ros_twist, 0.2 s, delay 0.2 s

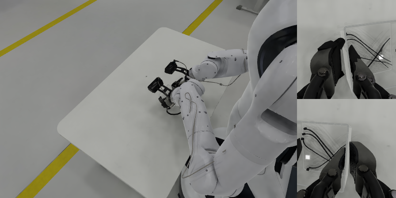R 351 -30 40, 52 20 -83, 11 -98 -17, 4. L 353 57 40, 52 -20 -83, -11 -98 18, 4. Camera 93 562 824, 34 -48 -81, -81 -58 0

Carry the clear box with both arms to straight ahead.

right_twist: {linear: {x: -0.001, y: 0.000, z: -0.019}, angular: {x: 0.00, y: 0.01, z: 0.01}}
right_gripper: {position: 0.000}
left_twist: {linear: {x: -0.001, y: 0.000, z: -0.018}, angular: {x: 0.00, y: 0.00, z: 0.00}}
left_gripper: {position: 0.000}
